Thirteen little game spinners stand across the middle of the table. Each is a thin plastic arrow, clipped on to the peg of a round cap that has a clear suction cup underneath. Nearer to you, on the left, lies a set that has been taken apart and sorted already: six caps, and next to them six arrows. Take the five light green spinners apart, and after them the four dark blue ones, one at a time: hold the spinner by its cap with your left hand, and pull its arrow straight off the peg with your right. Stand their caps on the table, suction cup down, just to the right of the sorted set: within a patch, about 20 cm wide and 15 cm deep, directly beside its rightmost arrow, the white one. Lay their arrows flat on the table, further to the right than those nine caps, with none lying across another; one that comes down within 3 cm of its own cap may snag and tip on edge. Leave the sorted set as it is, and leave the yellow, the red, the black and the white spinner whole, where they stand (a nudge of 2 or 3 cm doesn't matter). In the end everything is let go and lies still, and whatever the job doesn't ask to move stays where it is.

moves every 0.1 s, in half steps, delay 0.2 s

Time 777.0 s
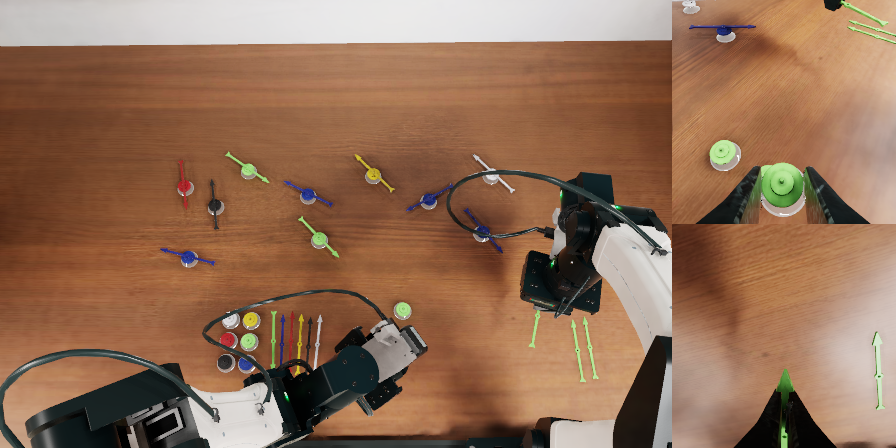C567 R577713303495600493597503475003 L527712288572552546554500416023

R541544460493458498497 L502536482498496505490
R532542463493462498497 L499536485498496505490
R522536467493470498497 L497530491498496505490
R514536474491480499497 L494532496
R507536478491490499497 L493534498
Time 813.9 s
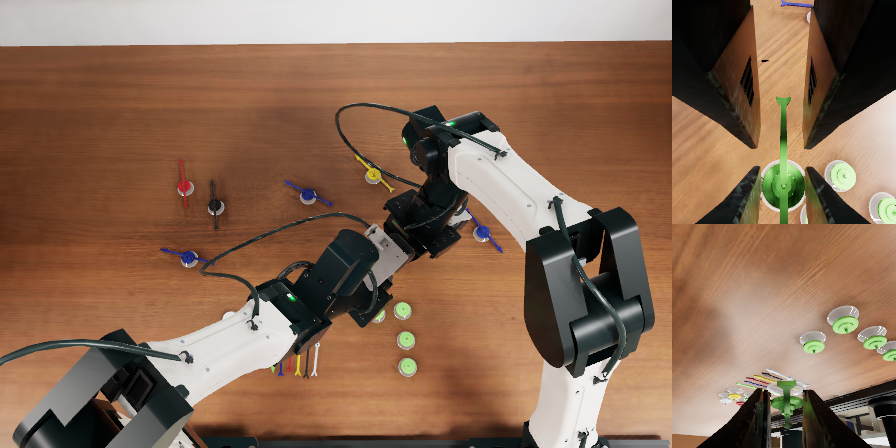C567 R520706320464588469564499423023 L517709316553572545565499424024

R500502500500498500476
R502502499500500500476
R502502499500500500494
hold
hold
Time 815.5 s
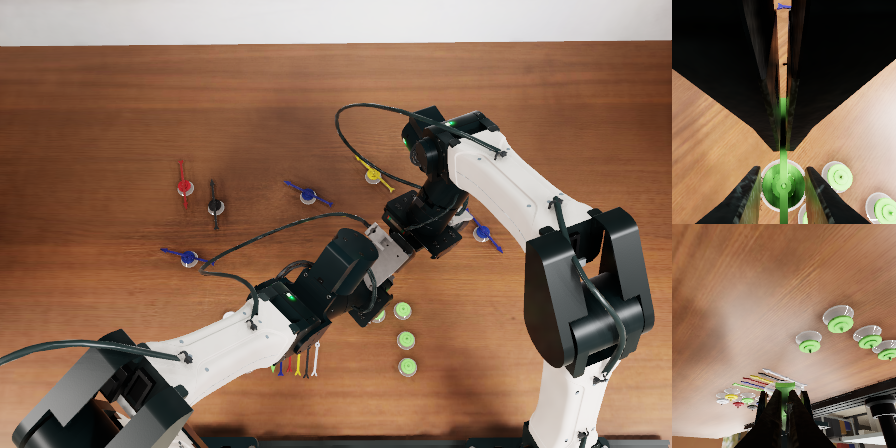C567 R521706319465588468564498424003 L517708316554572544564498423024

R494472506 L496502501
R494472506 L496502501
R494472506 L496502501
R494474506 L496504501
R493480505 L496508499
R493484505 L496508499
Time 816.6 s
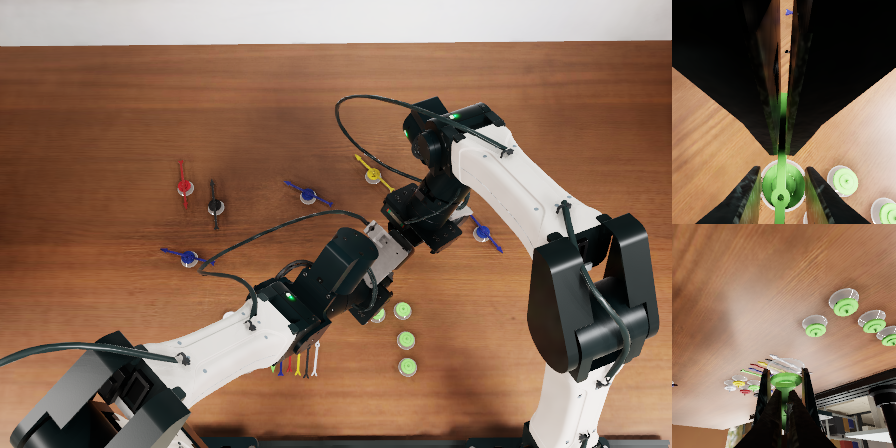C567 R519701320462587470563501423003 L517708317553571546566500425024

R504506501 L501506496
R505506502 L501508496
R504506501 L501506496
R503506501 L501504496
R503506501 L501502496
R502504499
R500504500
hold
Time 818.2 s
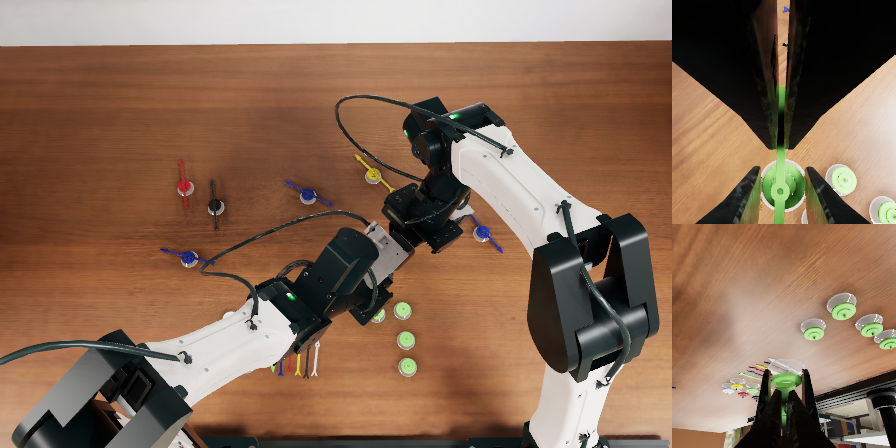C567 R520701320463588470565500424003 L517708316553572545565499424024

R556498546 L475496477
R573506525502486499498 L479492478
R582514503504470499498 L486492479502504499490
R563514493504472499498 L492496484
R562520478504468499498 L495500480502506499490
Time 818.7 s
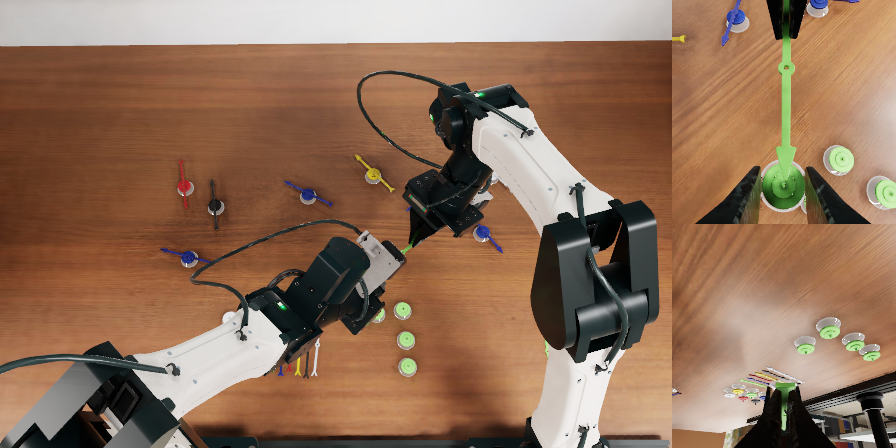C567 R530701325465588468567500426003 L513709313552573545565499424024

R571526460501466497498 L498500475501506497490
R573524453499468496498 L498498477501506497490
R576518452503468497498 L505496473503506497490
R578510451506464500498 L510498467505508496490
R571506456508468499498 L510500467505506496490
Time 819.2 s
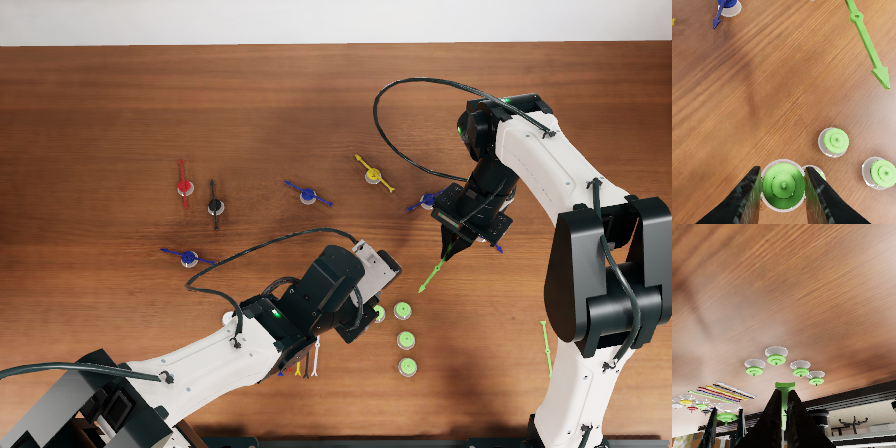C567 R542707320473588461581498441003 L512711309553574542563499422024

R572512458508466499498 L508504468503504497490
R574516451508464499498 L507504466503504497490
R570514452506466500498 L505504471
R572516451508464499498 L503504473503500497490
R573518449508464499498 L503506473
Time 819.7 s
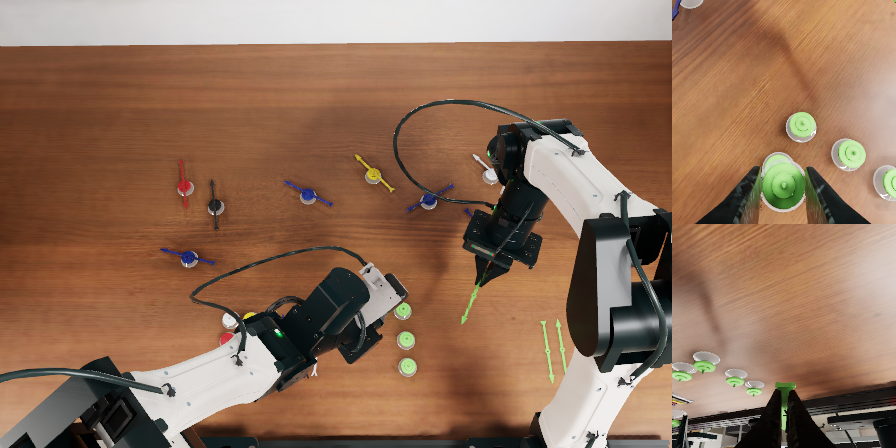C567 R555710311481588457591500458003 L515714301556573538556499417024

R568516451506466498498 L503506478503498497490
R568520451506464498498 L502508480503498497490
R566524451506462500498 L500510483503498497490
R557520452504466499498 L498512484
R547522460504466499498 L496518489
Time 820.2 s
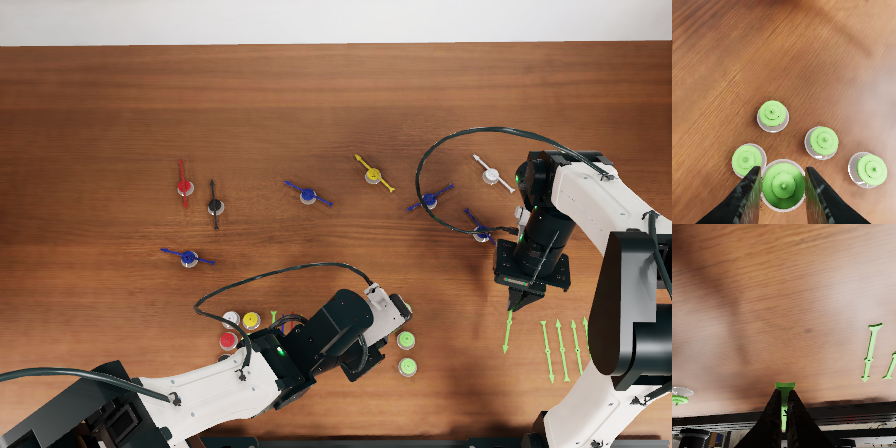C567 R567715303490590458598501478003 L517716296559572536553499415024

R539524467504466501497 L495520493
R534524469504468499498 L494524494499494503490
R526514476502478499498 L492518496499494503490
R517512481502488499497 L493520498501494502490
R512512487 L494522500501494502490
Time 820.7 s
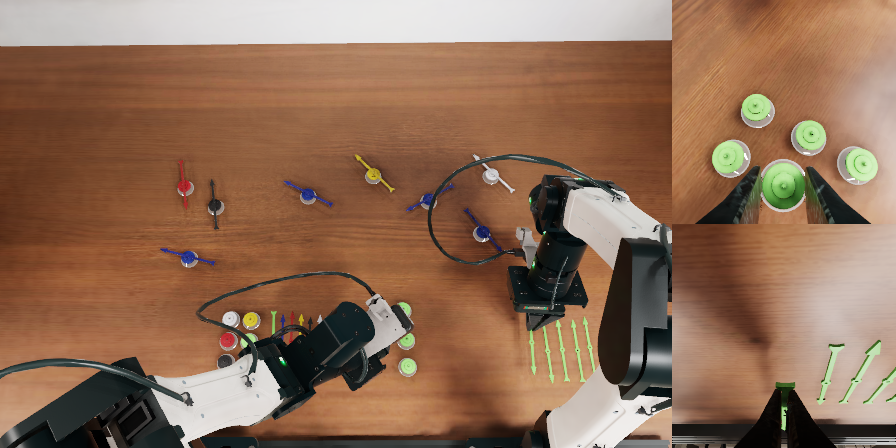C567 R573721298498591458600501499003 L517718294560572536552499415024

R508514487 L491528499499494503490
R507516485 L491526499499494503490
R507518483 L492524501501494502490
R506520481 L492524501501494502490
R506520481 L491522499501494502490
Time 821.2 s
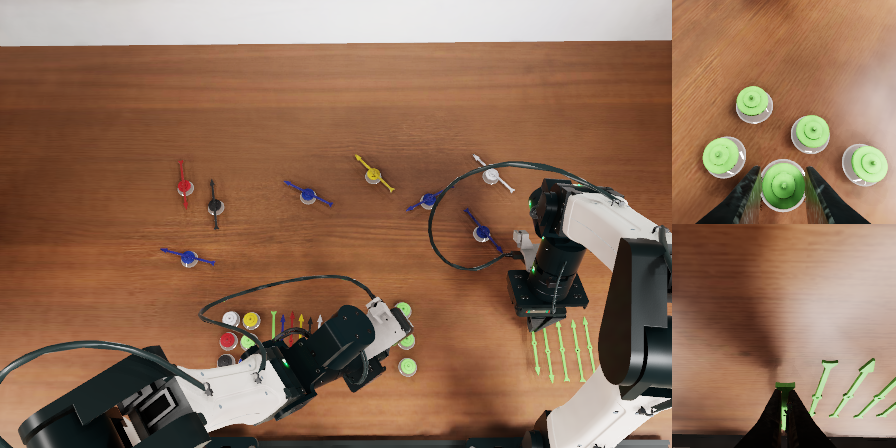C567 R574723298499592461600501502003 L517721294560572536552499415024

R505516479494502500497 L491516499499494503490
R505512479494502500498 L491510499499494503490
R505508479494502500498 L494506500
R505508479 L494506500
R503508480 L494506500
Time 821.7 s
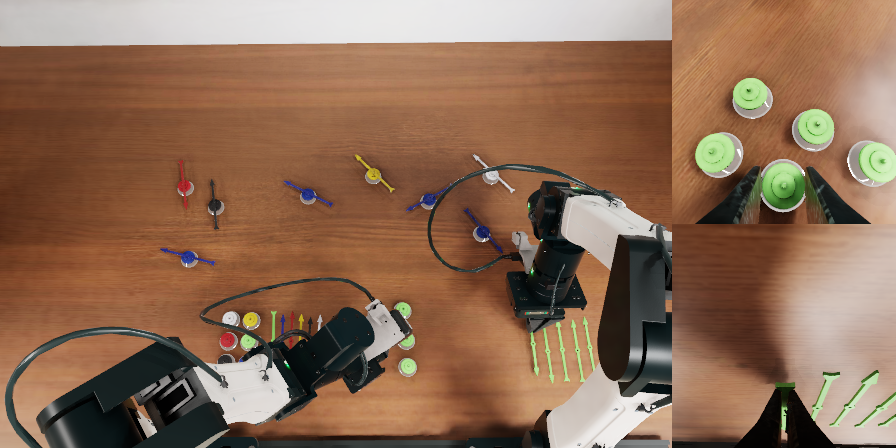C567 R574724299500592461600501502003 L517724294559572536552499415024

R503508480 L494506500
R504506486 L494504500
R504504492 L494502502
R503502497
hold
hold
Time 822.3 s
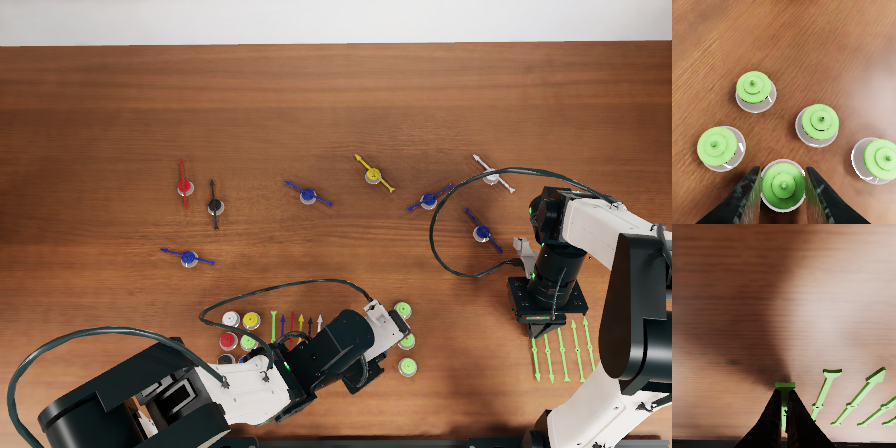C567 R575725296499591459600501501003 L516725294558573537555499416024

hold
hold
R500500500500500500522 L502498499502500499514
R500500500500500500522 L500500500502500499512
R500500500500500500514 L500500500500500500509
hold
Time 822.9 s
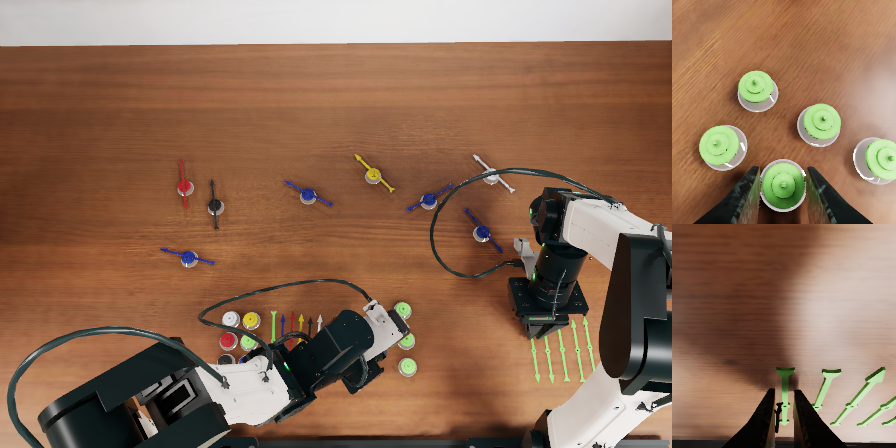C567 R575725296499591459600501501023 L516724294558572538555500416035

hold
hold
R500480500 L497476497
R500460500 L492452494
R488448521506516500500 L503442501504500492500
R480444558518530498500 L519444512508500487500
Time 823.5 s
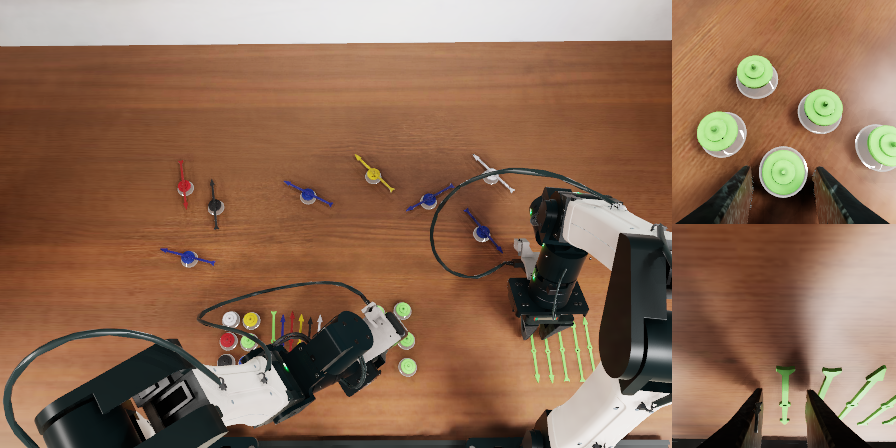C567 R575724294499589455600502501023 L513725291554576535555500416035

R467450588526540495500 L514468510504500492500
R455458594523544498500 L512472509502500495500
R452464580519542500500 L517468511504500492500
R445472579515540499500 L517466513506500492500
R442476577511542500500 L517466513506500492500
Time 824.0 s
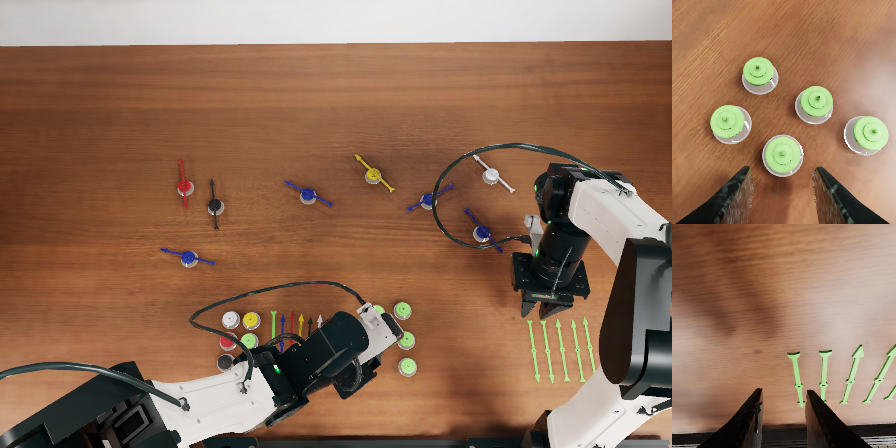C567 R573718305495593464599499485023 L513721291555575536555500416035

R446480574509538501500 L517464513506500492500
R444478577509540501500 L515464514506500492500
R441478580510542499500 L515464514506498492500
R444480575510540499500 L515466514506498492500
R444480575510540499500 L516466516506498492500
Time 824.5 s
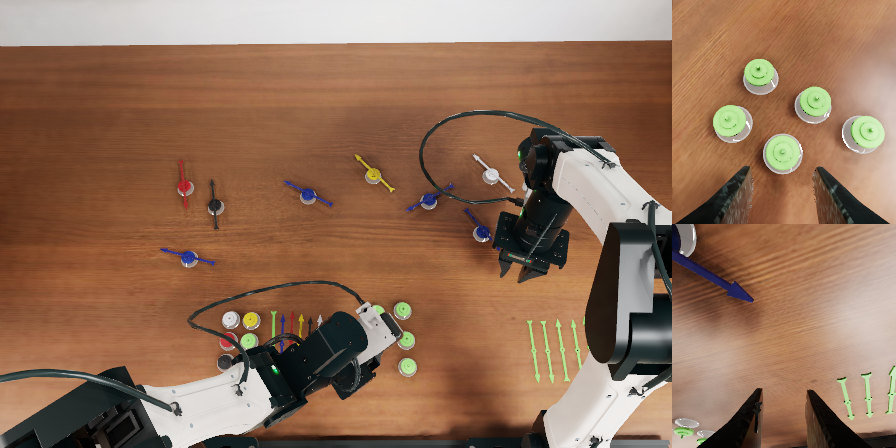C567 R564715321490596474592499462023 L512720291556575536555500416035

R443480579510542499500 L514466514504498492500
R446480574508538499500 L514466514504498492500
R443482573508540497500 L514464516506500492500
R442482576508542497500 L514464516505500490500
R444482570508538497500 L514464514506500492500
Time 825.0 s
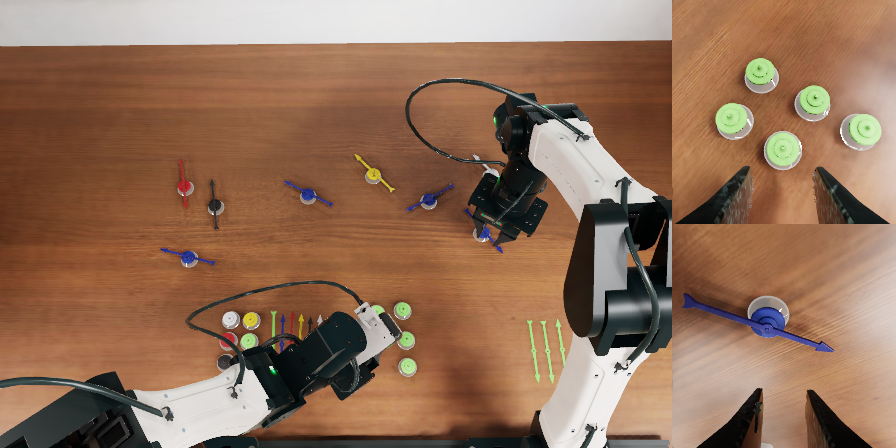C567 R557714335489598482582499443023 L512719291555575536555500416035

R444482570508540497500 L512466515506500492500
R443484573507542495500 L512468515506500492500
R445486568507538495500 L512468515504500492500
R450488558506538494500 L509470514504500492500
R458488551506536494500 L509470514506500492500
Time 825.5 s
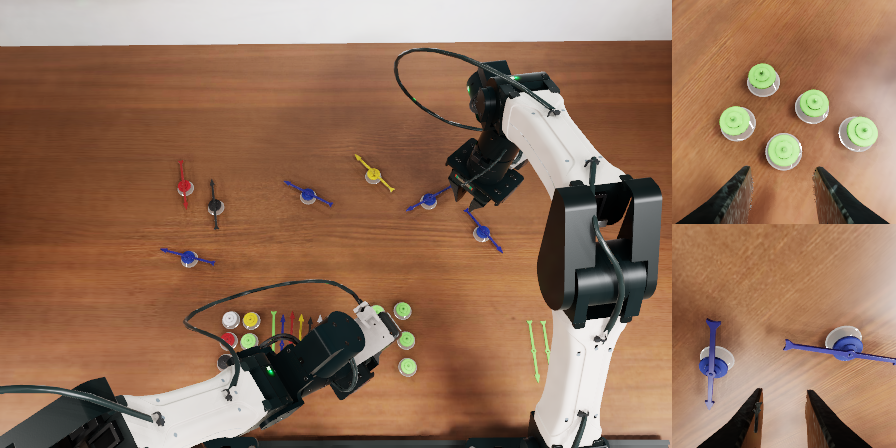C567 R549713350489599490567500426023 L512718291556575537555500417035

R465490546506534494500 L511468513506500492500
R470490536506528494500 L508472512504500494500
R478498521502520495500 L508476512504500494500
R482502509503512497500 L511476513504500494500
R484506503501506497500 L511476513504500492500
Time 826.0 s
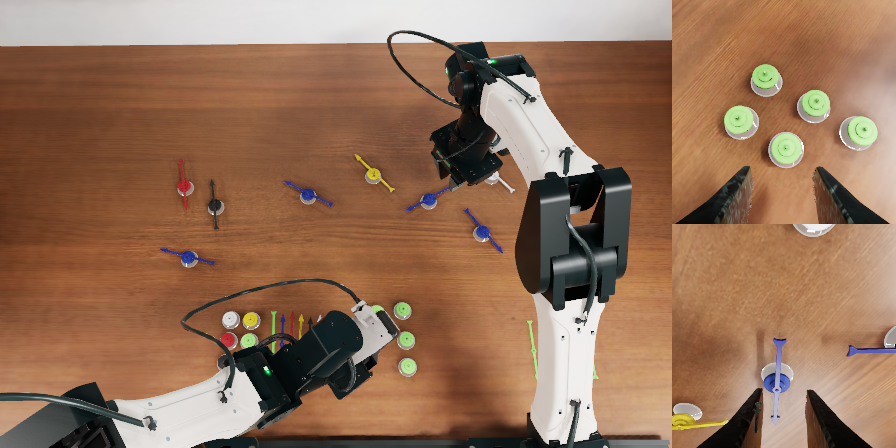C567 R545714358491599494553500415023 L511717291556574537555500417035

R485510499 L511474513504500492500
R484514497 L512476511504502494500
R485520493 L511482507
R487518492 L505492502
R485512493
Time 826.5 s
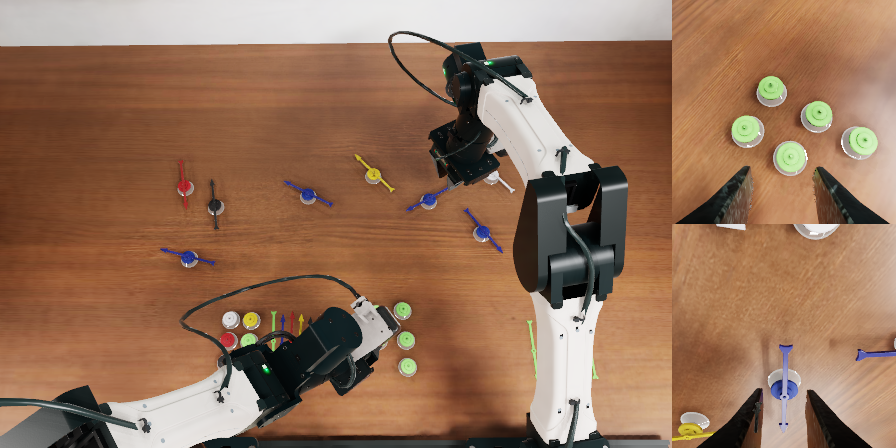C567 R545716358491599495551500414023 L512714293557572539556500417035

R485506495
R485504495
R485504495
R484504497
R487502498
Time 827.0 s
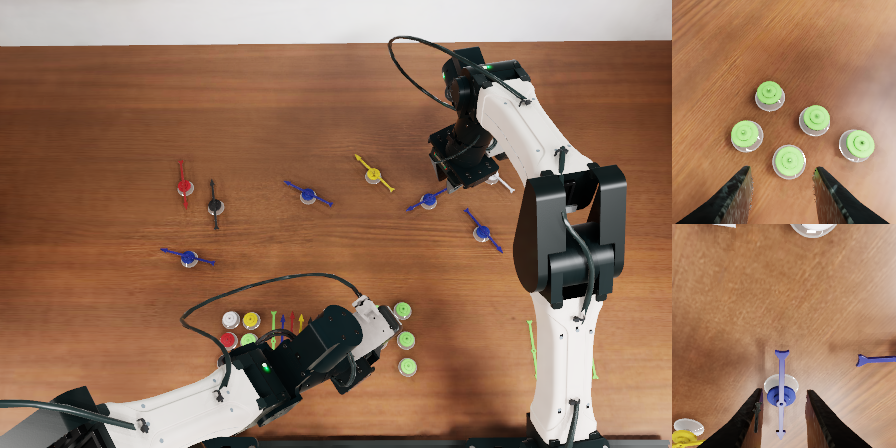C567 R544717358491599494551500414023 L512714293558572538555500416035

R493502498
hold
hold
hold
R501510502502500499510
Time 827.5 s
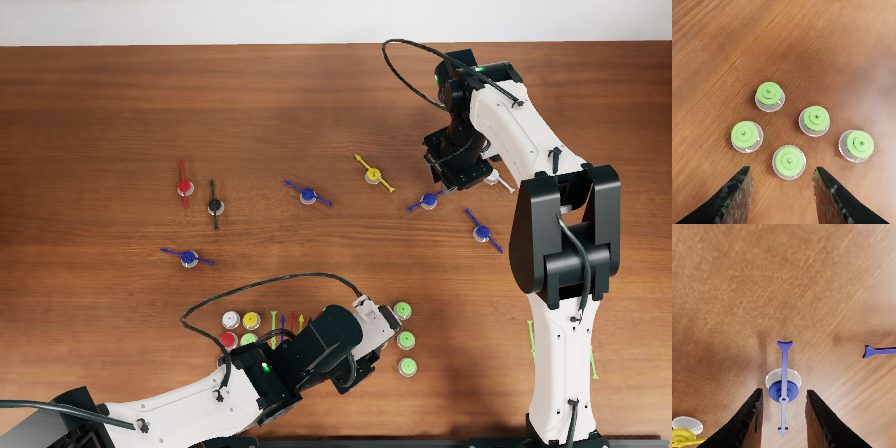C567 R543717357492600494551499414023 L512714293558572538555500416035

R501518502503500501510
R501524497498500501505
R502518495
R501516497
R501516497
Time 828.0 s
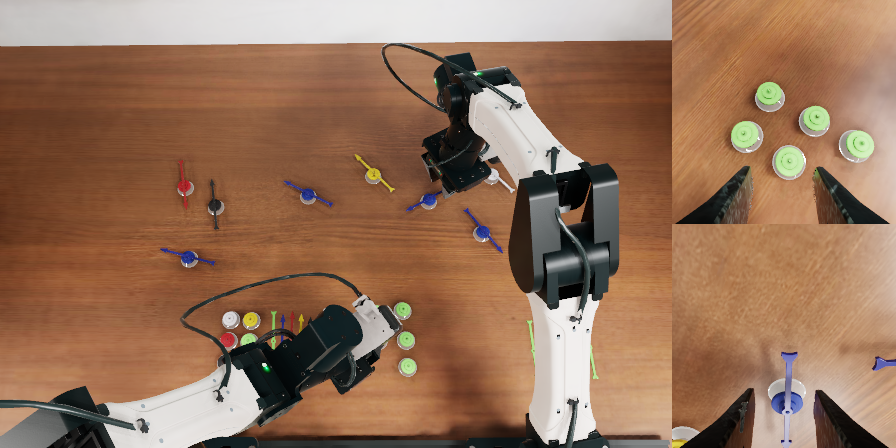C567 R543720358492600495551500414033 L512714293558572538555500416035

R503518497
R503518497
R503516497
R503510497
R503506497
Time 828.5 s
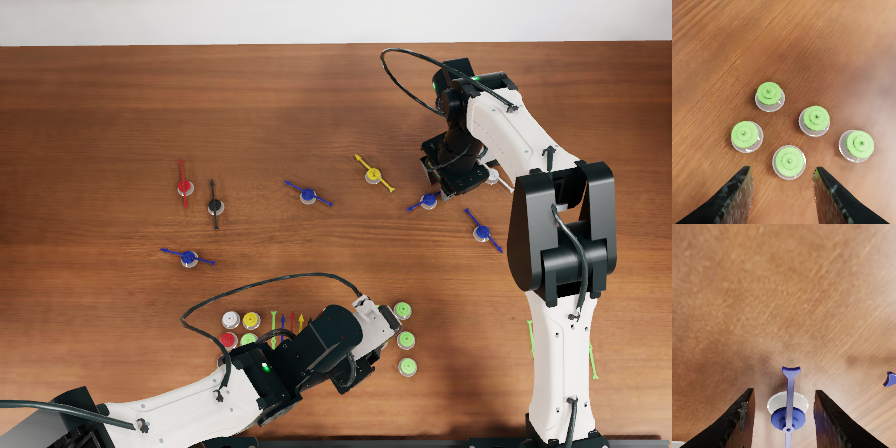C567 R543723358492600495551500414033 L512714293558572538555500416035

R503504497
R503504497
R503504497
hold
hold
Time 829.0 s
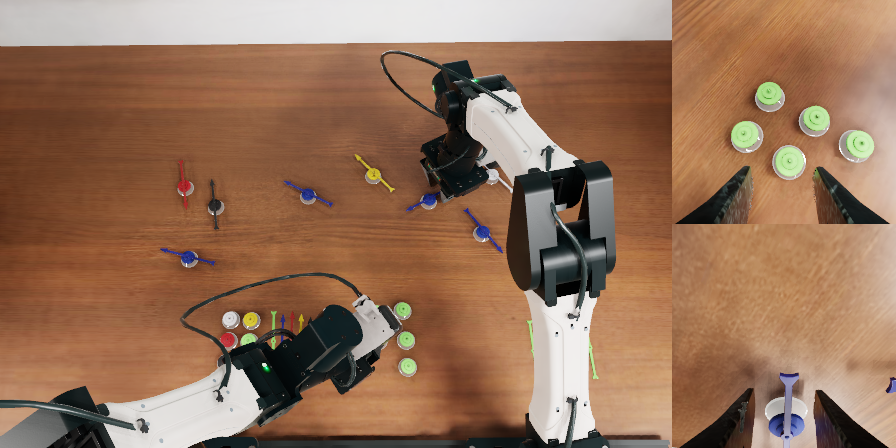C567 R543724357492600495551499414033 L512714293558572538555500416035

hold
R500500500501500502467 L500500500500500500505
R500500500501500502467 L500500500500500500505
R497498499500500500489
hold
hold
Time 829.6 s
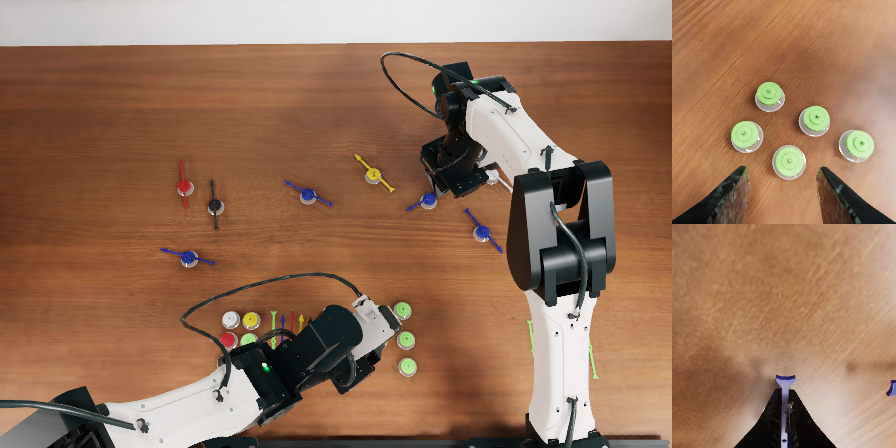C567 R543724357492600495551499414003 L512714293558572538555500416039

hold
R500476500 L501492502502496495500
R500454500 L499482504506494492500
R487438481503498501497 L497474516508492487500
R472424474510492503497 L493476524508490487500
R474428480511494502497 L487494517504492492500
R460436465511492502497 L485504518501494496500
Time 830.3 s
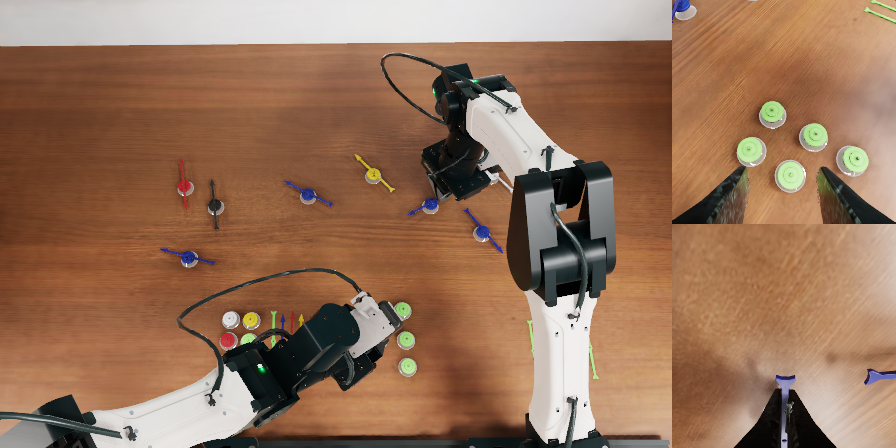C567 R543722353493599490551495414003 L514708296562565543557500418039

R458454447507492502497 L485508524501494496500
R452462430505492502497 L488508527502496495500
R447460434508492504497 L492514526503498497500
R447460434510494503497 L493522524502500499500
R449462433510496503497 L495524523502500499500
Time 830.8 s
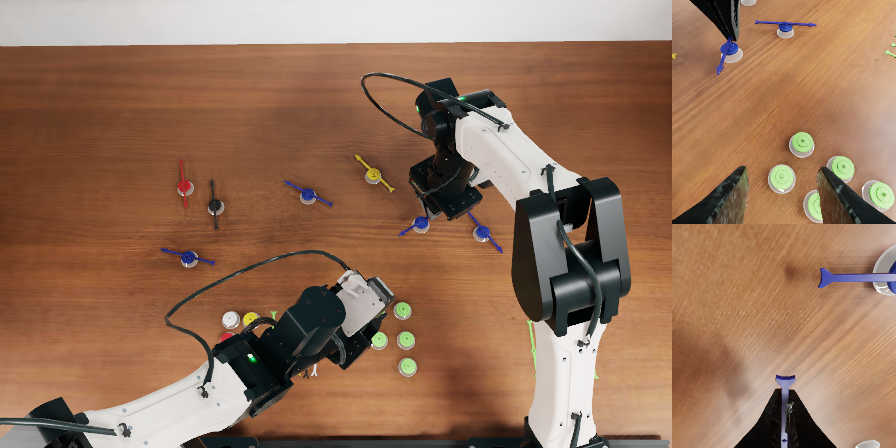C567 R536717341494599490557495418003 L513704304564558550562500422039

R448466431508494504497 L499524522501500497500
R452470436508494504497 L503522520501500496500
R459472449508496504497 L503524514501500497500
R463474456508496504497 L506522511501498497500
R468474463508496504497 L507522508503498497500
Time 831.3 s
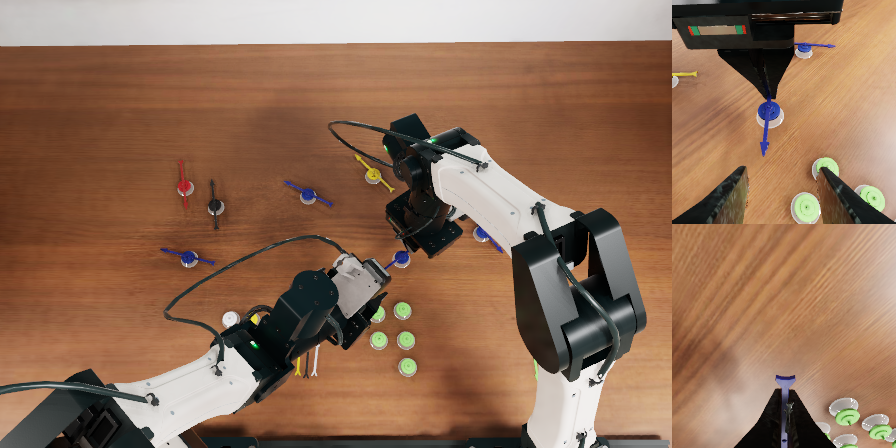C567 R527715326495599491563496422003 L513704311565552555565500424039

R472474469508496504497 L505522507501498497500
R480466486508498504497 L506528504
R487462498508500504497 L506528506495498504500
R491460503508502504497 L509524507495498504500
R489458504508502504497 L514514510
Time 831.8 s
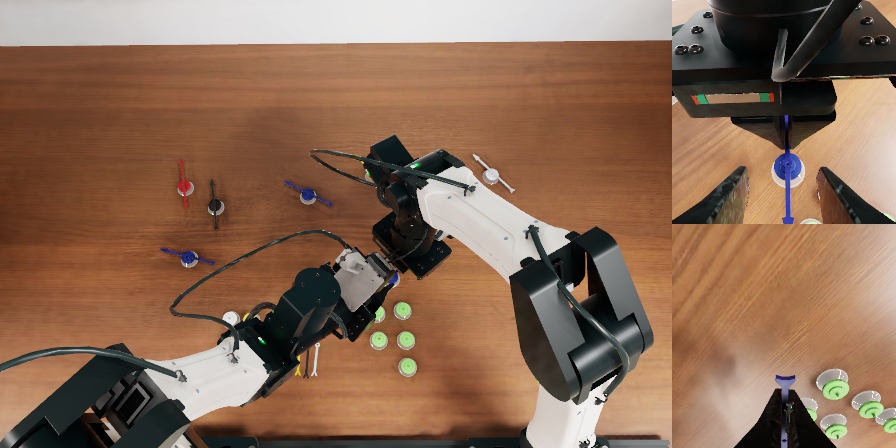C567 R524714320495599491565496424003 L516706313566549556565500424039

R487456507508500506497 L514514510
R486452509508500506497 L514514510
R485450512511500507497 L514514510
R483452517511500507497 L511512507
R483454517511500507497 L505514502
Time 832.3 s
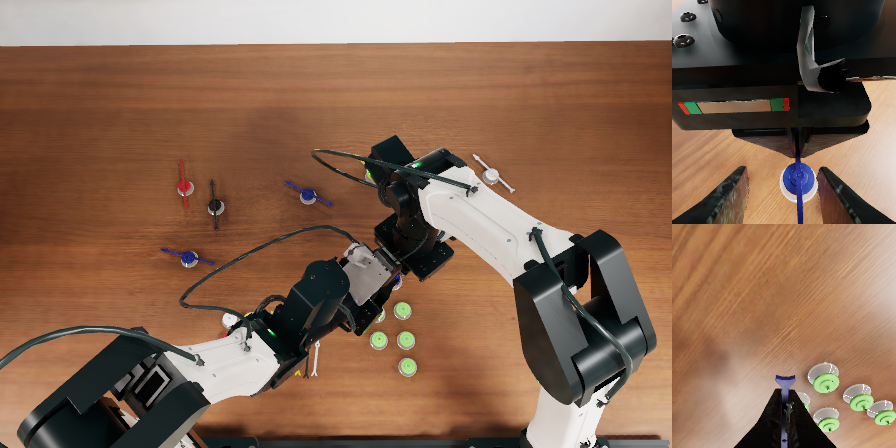C567 R525713319496599489565494424003 L518706316566549556565500424039

R484460516511500507497 L502512499
R486462514511500507497 L502512499
R485464512511500507497 L502512499
R485464512511500507497 L502512499
R487468511508500506497 L500510500
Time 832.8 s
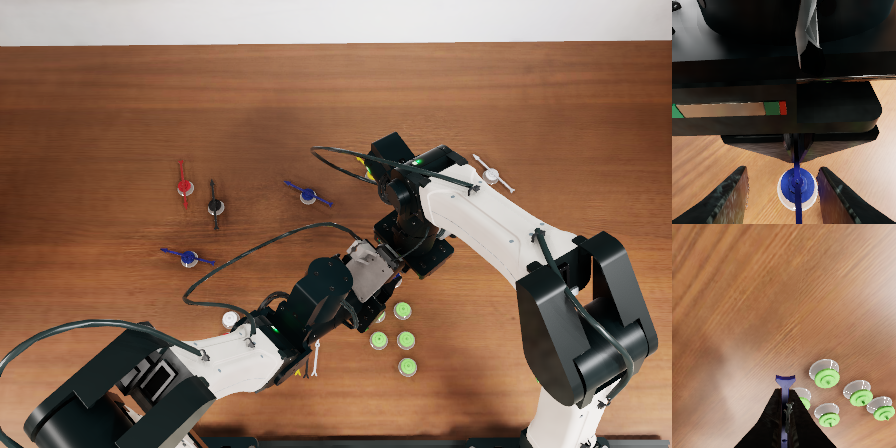C567 R524711319495599490565496424003 L519706317566549556565500424039

R492480507 L499508498
R496494501 L501504497
L501504497
L501502497
hold
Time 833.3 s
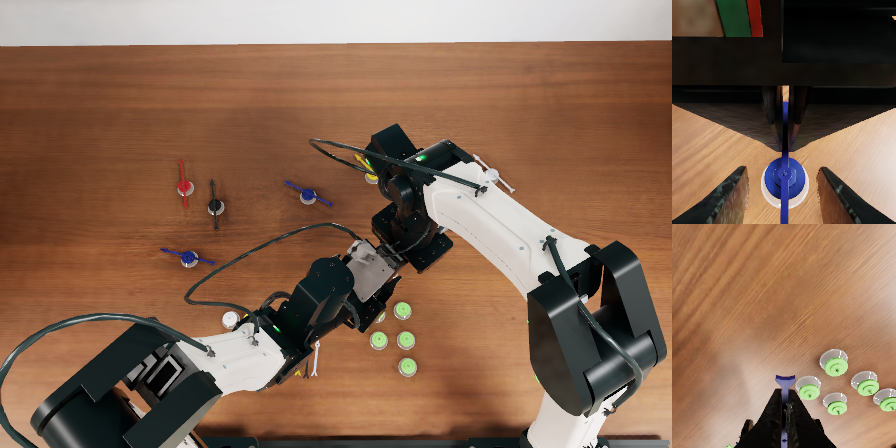C567 R523707321493600494565500424003 L519708317565550557566500425039

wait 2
L499502498500500500461
L499500498500500500461
L499502498500500500477
L499500498500500500477
L499500498500500500477
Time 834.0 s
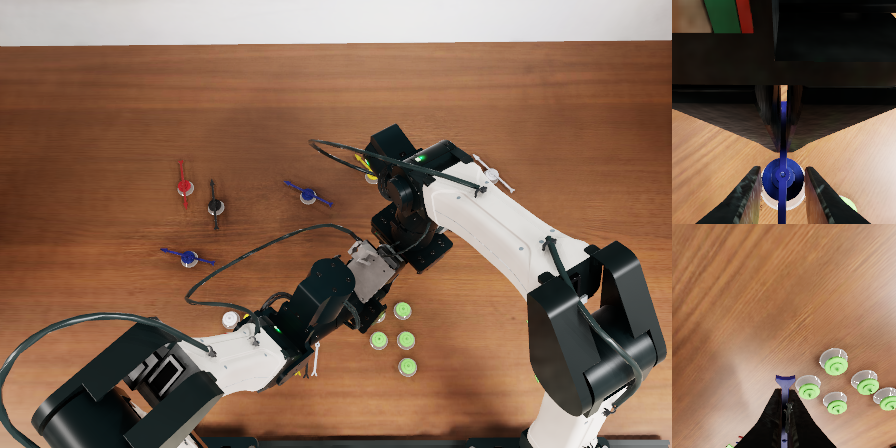C567 R523707321493600494565500424003 L519708317565550557566500425024

R500494500 L499502498
R500488500
R498490501
R496486501 L496504499
R496482501 L496504499
R496480501 L496504499
R496480501 L496506499
R497482503 L496504499
